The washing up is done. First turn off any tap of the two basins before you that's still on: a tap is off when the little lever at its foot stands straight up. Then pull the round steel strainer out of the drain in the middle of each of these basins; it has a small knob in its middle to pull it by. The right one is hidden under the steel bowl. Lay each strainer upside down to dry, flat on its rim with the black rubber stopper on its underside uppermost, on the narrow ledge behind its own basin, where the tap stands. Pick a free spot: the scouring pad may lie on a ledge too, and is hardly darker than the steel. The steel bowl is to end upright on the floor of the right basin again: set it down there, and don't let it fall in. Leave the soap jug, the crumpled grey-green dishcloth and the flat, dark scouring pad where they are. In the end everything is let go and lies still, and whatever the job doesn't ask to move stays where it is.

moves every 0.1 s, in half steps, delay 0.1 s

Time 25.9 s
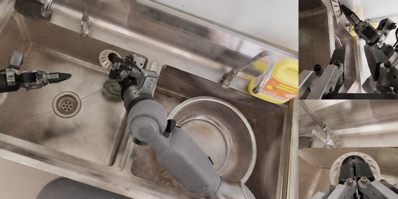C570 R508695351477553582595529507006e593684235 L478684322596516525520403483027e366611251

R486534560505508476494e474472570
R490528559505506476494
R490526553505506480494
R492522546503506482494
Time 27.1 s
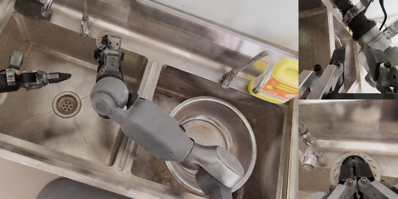C570 R504706370498551586600504500006e580676255 L478684322596516525520403483027e366611251

R503502518502502493494
R503504512
R501502504
hold
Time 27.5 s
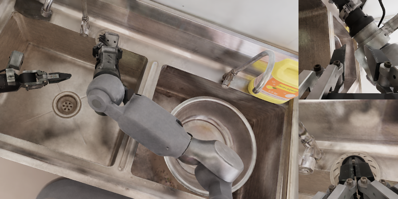C570 R504707372500551586600501499006e579674257 L478684322596516525520403483027e366611251

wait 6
R501504504
R502506508
R501510510
R499510511
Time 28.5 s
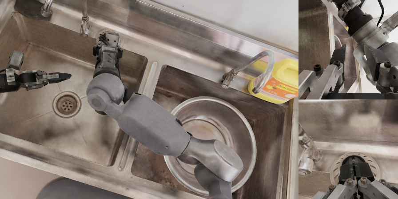C570 R504707374501551586600501499006e579674258 L478684322596516525520403483027e366611251

R500506506
R500506506e505486511
R501508510e506484513
R502506508
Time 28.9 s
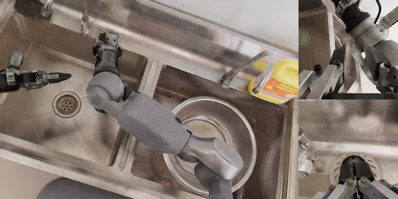C570 R504709375500550586600501499006e579673259 L478684322596516525520403483027e366611251

R504508505
R500508506
R500508506
R499506502
